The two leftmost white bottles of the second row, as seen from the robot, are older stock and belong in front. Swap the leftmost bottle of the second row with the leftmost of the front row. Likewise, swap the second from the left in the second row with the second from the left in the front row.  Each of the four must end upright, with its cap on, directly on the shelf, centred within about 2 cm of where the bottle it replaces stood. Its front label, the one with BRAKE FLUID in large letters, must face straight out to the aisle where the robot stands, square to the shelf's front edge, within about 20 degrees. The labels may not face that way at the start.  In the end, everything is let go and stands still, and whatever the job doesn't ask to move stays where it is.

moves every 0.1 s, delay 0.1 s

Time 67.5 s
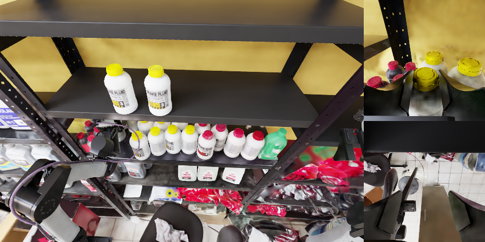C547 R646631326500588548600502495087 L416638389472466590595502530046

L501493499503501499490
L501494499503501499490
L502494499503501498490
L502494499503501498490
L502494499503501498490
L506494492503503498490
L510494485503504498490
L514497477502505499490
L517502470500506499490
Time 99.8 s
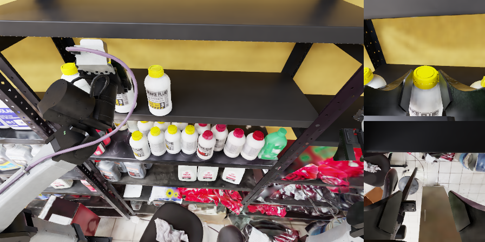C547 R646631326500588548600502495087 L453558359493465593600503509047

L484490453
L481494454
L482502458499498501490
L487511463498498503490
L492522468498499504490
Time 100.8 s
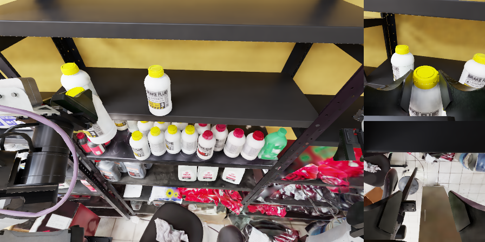C547 R646631326500588548600502495087 L438561328489464593599489508047

L509551501501503510490
L511550503501504511490
L511550504501504510490
L511550504502504509490
L511551505502504509490
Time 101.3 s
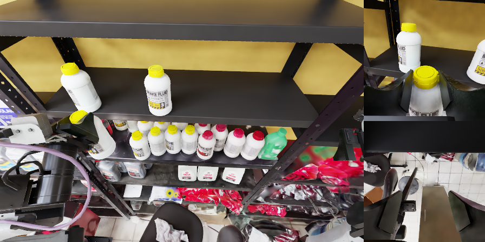C547 R646631326500588548600502495087 L434578327488465593599491509047

L510551505502504509490
L510549505502505509490
L510549505503505508490
L511549505503506509490
L513550506503507510490
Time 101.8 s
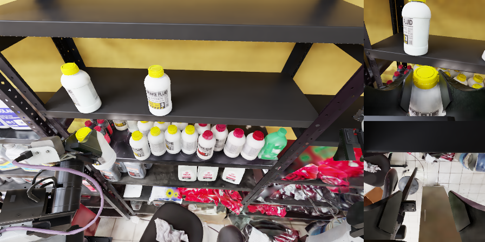C547 R646631326500588548600502495087 L429597327486466593599491512047

L515548509503508509490
L516547512503509508490
L518546517503510508490
L519547522503510508490
L520544527502510508490
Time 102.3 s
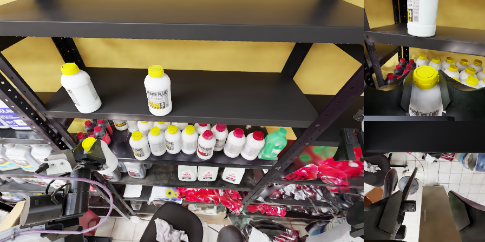C547 R646631326500588548600502495087 L426609331484463592599491513047

L521543531502510508490
L522539536501510507490
L522539539500510506490
L520535539500509505490
L516531537500508502490
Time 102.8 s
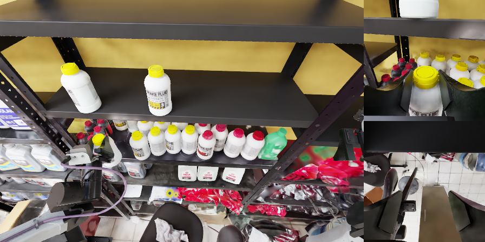C547 R646631326500588548600502495087 L427622347486462592599498514047

L512527535501507501490
L509523532501506500490
L507515524502505499490
L507508519503505498490
L506502516504504497490
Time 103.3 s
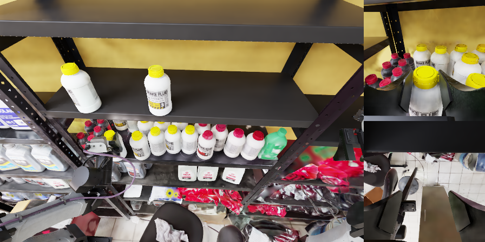C547 R646631326500588548600502495087 L428632358489466593599503513047

L504500515504503496490
L503500513504502496490
L502499509503502497490
L501499507503502497490
L500499507503501497490
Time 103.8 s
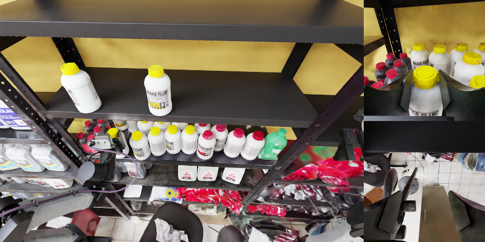C547 R646631326500588548600502495087 L428634362489465593599503513047

L501501508502501497490
L501503509
L501503509501501498490
L500502507
L501500504
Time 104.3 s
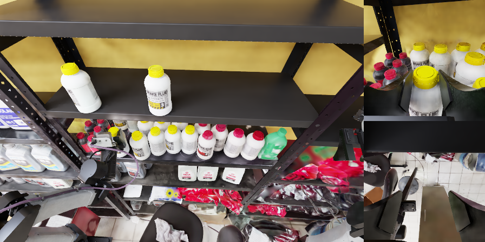C547 R646631326500588548600502495087 L428636365488466593599503514047

L501499502502501498490
L501498502502501498490
L501498502502501498490
L501499502502501498490
hold
hold
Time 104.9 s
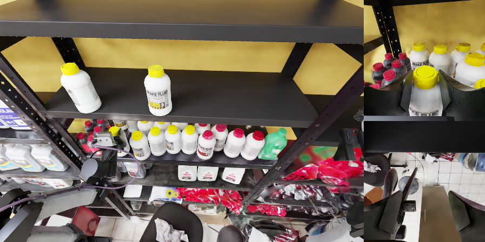C547 R646631326500588548600502495087 L428636366488465593599502513047

hold
hold
hold
hold
hold
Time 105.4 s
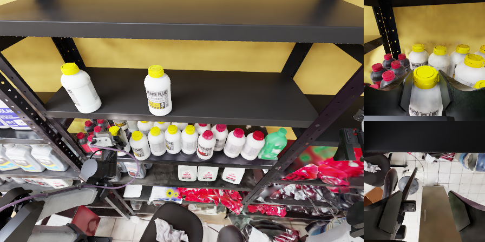C547 R646631326500588548600502495087 L428635365488464593599501513047

hold
L498501507
L495501514500499500490
L493502521500497500490
L493503524500497500490
L493503523500497500490
L492501522501497499490
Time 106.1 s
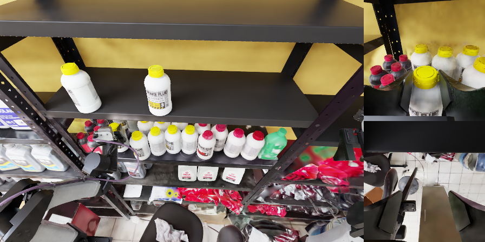C547 R646631326500588548600502495087 L425637374485465593599502517047

L490499521501497499490
L490498521501497499490
L489497519
L491498517501498500490
L494500513
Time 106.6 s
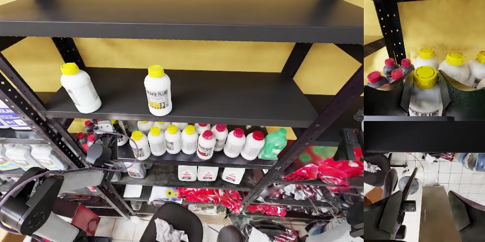C547 R646631326500588548600502495087 L419637383480464591598501522047

L496502510499498500490
L496502508
L495501508
L494503508499498500490
L496507505
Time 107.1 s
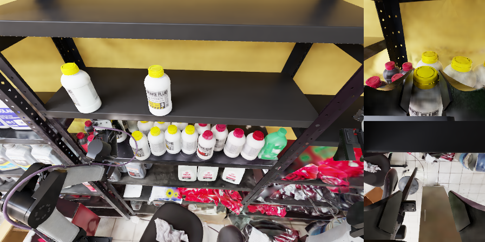C547 R646631326500588548600502495087 L417637387478464591597500524047

L499510503
L500508501
L500504499
L500505499
L500505499
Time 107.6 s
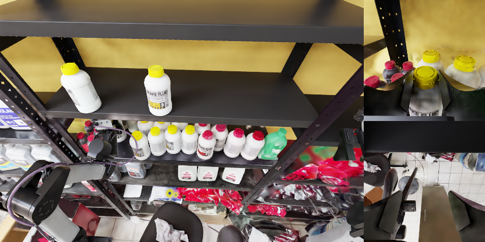C547 R646631326500588548600502495087 L417638387478464591597501524047

L500505499
L500504499
L500505499
L500504499
L500504499
L500505499
L499504499
L499504499
L499504499
L499504499
L498504499499499500514
L498504499499499500510
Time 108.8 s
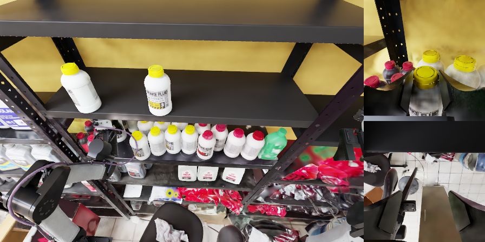C547 R646631326500588548600502495087 L417638387478464591597500524047

L498504499499499500509
L500514502494499502500
L500520504491499503500
L500521505491499503500
L500520497491498503500
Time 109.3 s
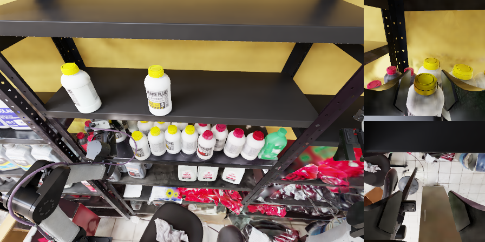C547 R646631326500588548600502495087 L417634386477458588597496524057

L501519489491498503500
L503517479492498503500
L506511471493499503500
L508503467496499502500
L507501466496500502500
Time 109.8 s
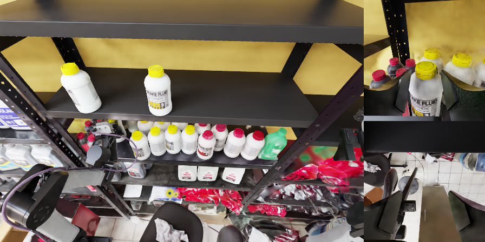C547 R646631326500588548600502495087 L419637378477462589597498524057

L506500466495501503500
L505499464494502503500
L507500463494503504500
L509504463493505504500
L510510465492505506509
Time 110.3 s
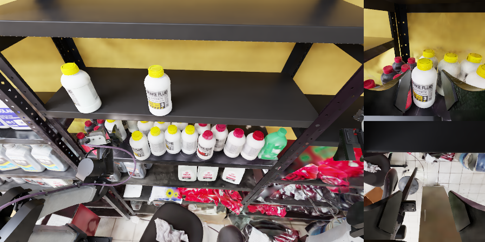C547 R646631326500588548600502495087 L422631363481460590598496519057

L511512466491505506509
L514510468491505507506
L516508470491506508500
L518502474491506509500
L520498478490505510500
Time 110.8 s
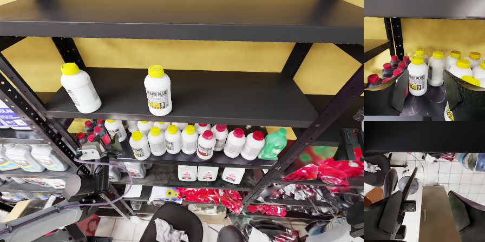C547 R646631326500588548600502495087 L429625348490460591600496509065

L526487485491506510500
L531472490492506509500
L533457495494506508500
L533453497495506508500
L532454499495506508500
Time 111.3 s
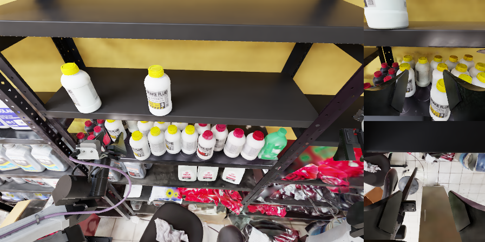C547 R646631326500588548600502495087 L441606342501461592600496497065

L535458501494506509500
L538462502493506511500
L539462502493507511500
L538461501494507511500
L537461501494507511500
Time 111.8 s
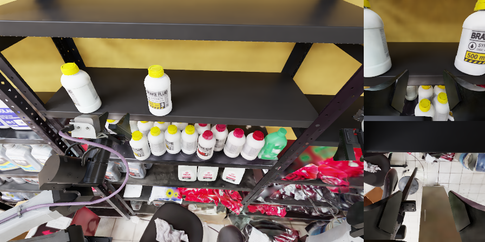C547 R646631326500588548600502495087 L454581342509461592599496489065

L540462500495508510500
L543463500495509510500
L544469501496512509500
L545474502497514508500
L544484502497516507500
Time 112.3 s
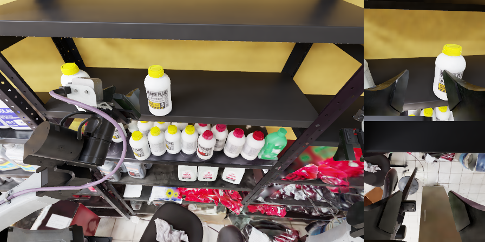C547 R646631326500588548600502495087 L465562342516461591598496481065

L544491502497517507500
L537500503497515507500
L530505504498512507500
L524508504498509506500
L518507503498507505500
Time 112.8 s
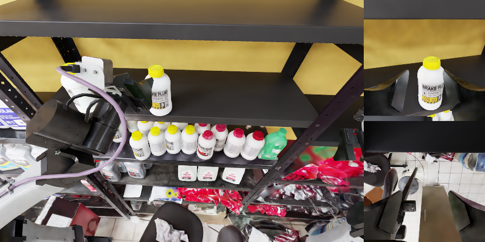C547 R646631326500588548600502495087 L475557343529461588595498468065

L513506502498505504500
L509506502498504504500
L508505502498503504500
L508505502498503504500
L507505502498503503500
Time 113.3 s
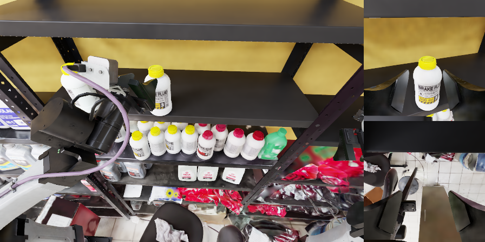C547 R646631326500588548600502495087 L476557343531462587594498466065

L507506502499503503500
L505506502499502503500
L504504501
L502502500
hold
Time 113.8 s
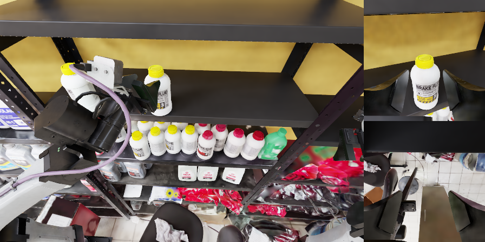C547 R646631326500588548600502495087 L478559344534465587593501464065

L499498500
L499498500
L498498500
L498498500
L499498500
L499498500
L499498500
L499498500
L503498506
L507499514
L511500521
L514503524
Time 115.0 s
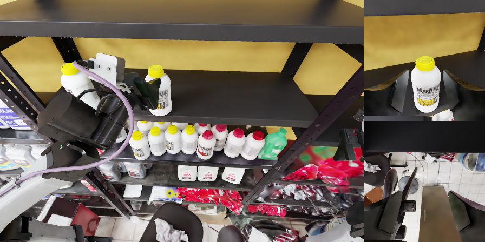C547 R646631326500588548600502495087 L480559349533464588594501465065

L512502517
L510501513
L507500510
L506500510
L506502510
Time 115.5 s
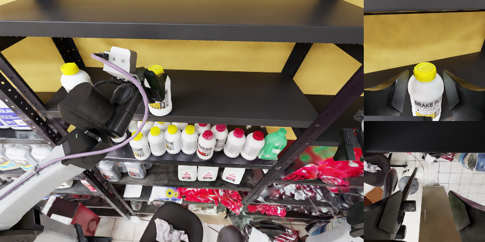C547 R646631326500588548600502495087 L482559355533464587594500465065

L507503508500500500500
L507504507
L505505507
L504504507
L502502506
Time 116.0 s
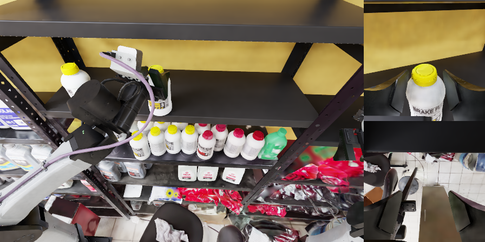C547 R646631326500588548600502495087 L483561358533465588594501465065

L503501504
L504501502
L503500502
L503501501
L503500501
L503500501
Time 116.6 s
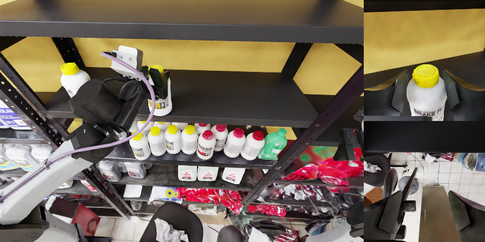C547 R646631326500588548600502495087 L483561358533465588594501465065

L503501501
L502502501
L501502500
L501502500
L501503501
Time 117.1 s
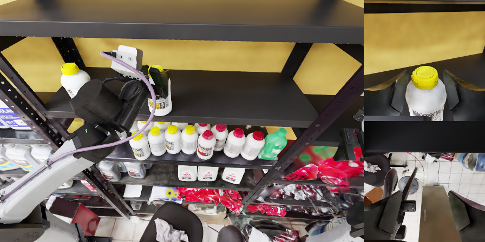C547 R646631326500588548600502495087 L484560359532463587594500465065

L501504501
L501504501
L501504501499499501460
L501504501499499501460
L501503501499499501460
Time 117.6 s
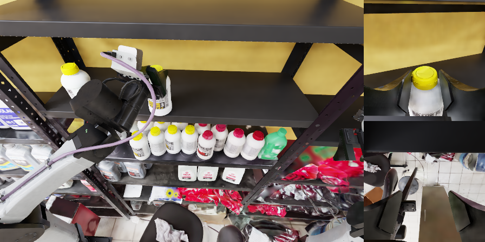C547 R646631326500588548600502495087 L484560358533463587593499464047

L500504501499499502460
L500504501499499502460
L500504501499499502460
L500504501
L500504501
L500496501
L500489501
L500489501
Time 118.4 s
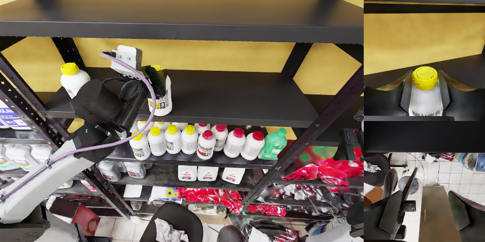C547 R646631326500588548600502495087 L484560359533464587594500465047

L498490499
L496490497
L496490497
L496490497
L496490497
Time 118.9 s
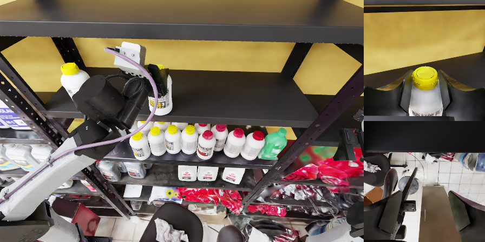C547 R646631326500588548600502495087 L485560360533466588594501465047

L496490497
L495490497
L495491497
L495491497
L495491497502500498490
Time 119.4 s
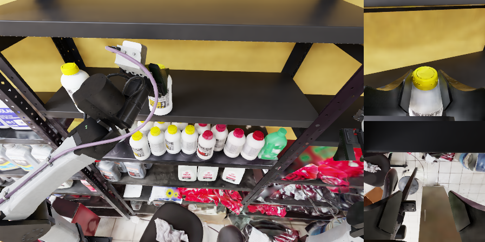C547 R646631326500588548600502495087 L485560360534467588594501465047

L496491497
L496491497
L496491497502500498490
L496491497502500498490
L496491497502500498490
L496491497502500497490
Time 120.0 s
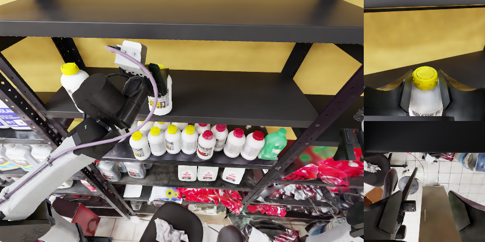C547 R646631326500588548600502495087 L485560360534467588594502465047

L496492498502500497490
L497492498502500497490
L497492497502500497490
L497492498502500497490
L497492498502500497490
L497492498502500497490
L497493498502500497490
L498493497502500497490
L498493497502500497490
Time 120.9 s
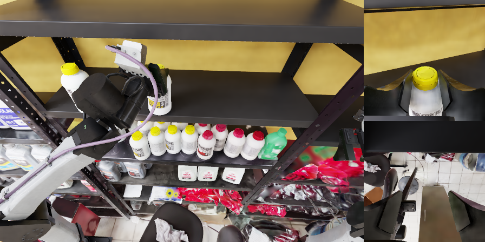C547 R646631326500588548600502495087 L485560360533467588594502466047

L498493497502501497490
L499493498502501497490
L500494497501501497490
L500496497
L500497498
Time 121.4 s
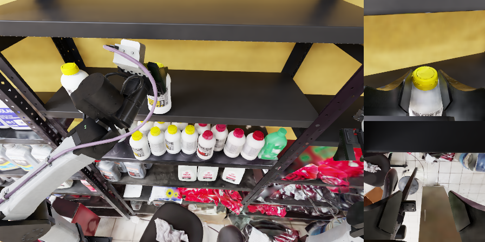C547 R646631326500588548600502495087 L484559360532465588594501466047

L499498499
hold
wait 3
L498497492500500500490
L495496485500499501490
L491493474
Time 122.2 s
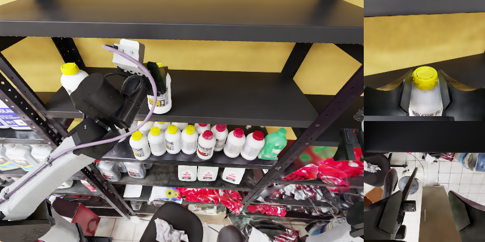C547 R646631326500588548600502495087 L484558358532465588594500466047

L488491463
L482493458
L478497461500498502490
L476506466499498503490
L477512470499498503490
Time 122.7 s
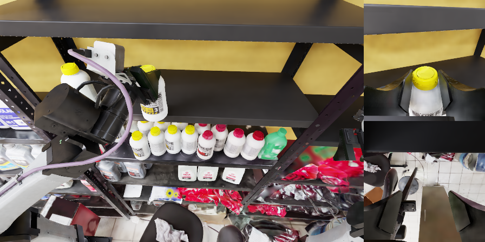C547 R646631326500588548600502495087 L477552340532462587593496464047

L480522475499499504490
L481528478500500504490
L483535486500501505490
L485539491500501505490
L488542496500502505490
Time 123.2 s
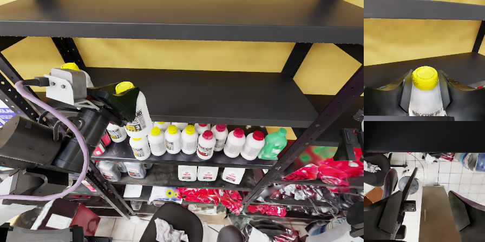C547 R646631326500588548600502495087 L467559331532461586593495463047

L492544500500503505490
L494545502500503505490
L495545504500504505490
L495545503500505504490
L495544502500506503490
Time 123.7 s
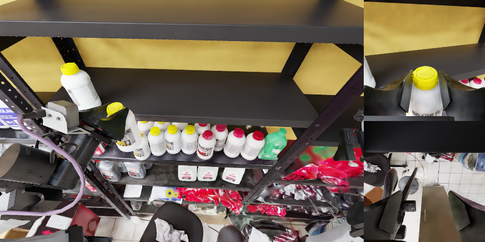C547 R646631326500588548600502495087 L458574331532462587593497464047

L495543502500506503490
L495543502500506503490
L495543502500506503490
L494543502500506503490
L494543502500507502490
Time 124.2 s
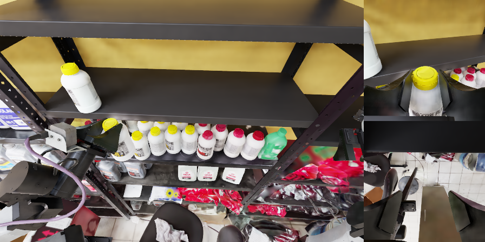C547 R646631326500588548600502495087 L450590331534463586593498463047

L494542502500507502490
L495542502500507502490
L496541501501507502490
L496539504501508501490
L495537507502508500490
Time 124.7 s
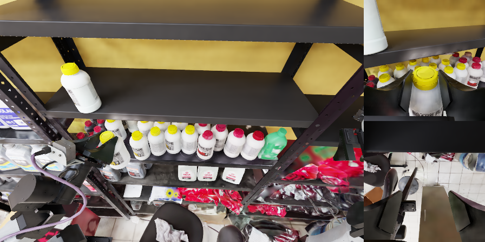C547 R646631326500588548600502495087 L442607332537463585592499460047

L494533512502507500490
L495529513503507499490
L496525517504507499490
L496522521505506499490
L497520526505505499490
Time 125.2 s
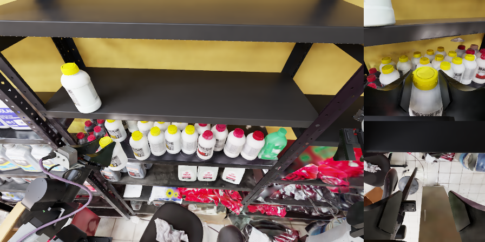C547 R646631326500588548600502495087 L435618339538461584591500458047

L497521530504504499490
L497522532503503499490
L496520530503502499490
L497510520504502499490
L496508515504501499490
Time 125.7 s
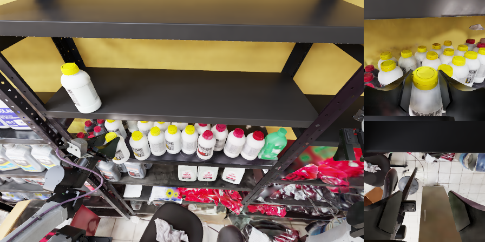C547 R646631326500588548600502495087 L434628352540464584590499456047

L495508513503500499490
L495513515
L494516515
L494515513498498500490
L493513511498497500490
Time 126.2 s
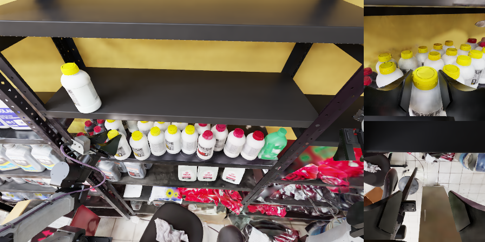C547 R646631326500588548600502495087 L433630356543462582589501454047

L494512511497497500490
L494514512497497500490
L493515513496497500490
L493514513496497499490
L493511511497497499490
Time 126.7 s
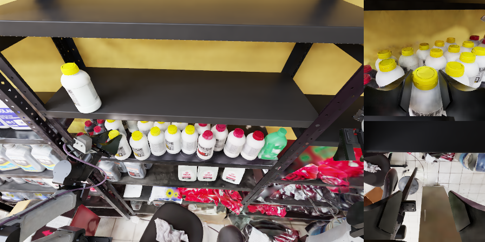C547 R646631326500588548600502495087 L433634358543464583589500454047

L495507509498497499490
L495505507499497499490
L495504507499497499490
L495504507499497499490
L495505507499497499490
